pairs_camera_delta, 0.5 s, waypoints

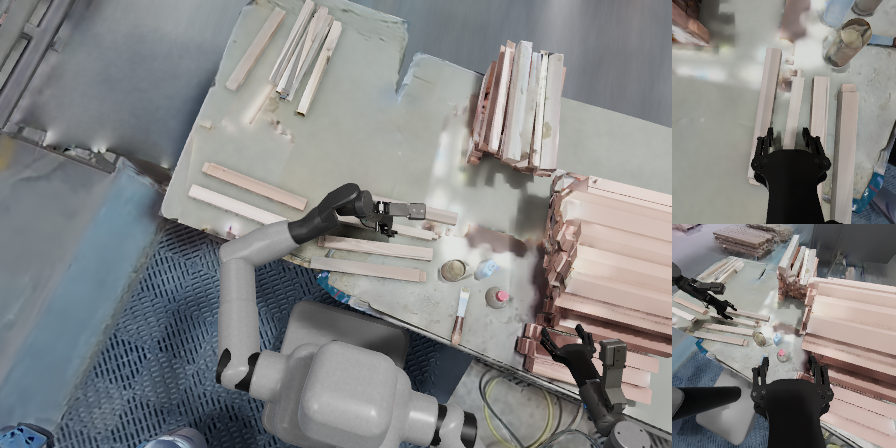R 507 241 1092, -9 -65 75, 100 -9 5, 72. L 168 -7 1397, 48 16 86, -7 99 -15, 55. Camera 1447, 0 -22 -98

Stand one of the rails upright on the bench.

L: position x=+6 y=+6 z=+6 rotation rx=-2.4 ry=-12.2 rz=+10.4 grip=-1
